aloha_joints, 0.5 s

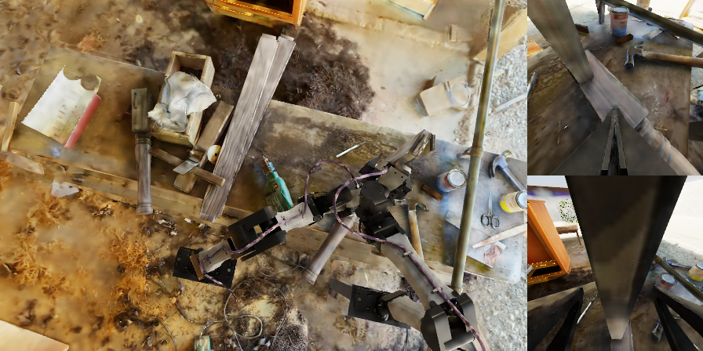R joints 34 87 53 11 55 19, 408 -202 255, 89 -39 -23, -40 -92 2, 88. L joints -53 126 74 17 10 5, 325 -161 71, 36 -75 -56, -90 -44 2, 0. Camera 97 123 1138, 22 5 -97, 21 -98 0
[-0.919, 2.200, 1.296, 0.303, 0.176, 0.092, 0.00, 0.591, 1.521, 0.916, 0.196, 0.968, 0.325, 0.99]

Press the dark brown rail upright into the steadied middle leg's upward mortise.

[-0.909, 2.130, 1.296, 0.265, 0.185, 0.096, 0.00, 0.607, 1.475, 0.989, 0.089, 0.999, 0.349, 1.00]
